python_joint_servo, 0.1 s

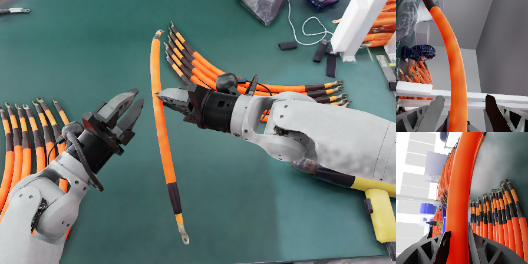R joints -12 -48 -12 -96 155 6 8, 509 84 253, 43 88 -20, 7 -25 -97, 17. L joints 93 -59 -83 -103 -131 26 1, 510 128 252, 77 -63 12, -2 17 99, 41. Camera 106 30 804, 50 -3 -86, -6 -100 0
right.servo_j([-0.207, -0.833, -0.202, -1.669, 2.697, 0.111, 0.144])
right.gripper.move(0.017)
left.servo_j([1.625, -1.022, -1.442, -1.797, -2.281, 0.460, 0.014])
left.gripper.move(0.041)

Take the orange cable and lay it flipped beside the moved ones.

right.gripper.move(0.000)
left.servo_j([1.536, -1.071, -1.388, -1.741, -2.254, 0.442, 0.034])
left.gripper.move(0.042)
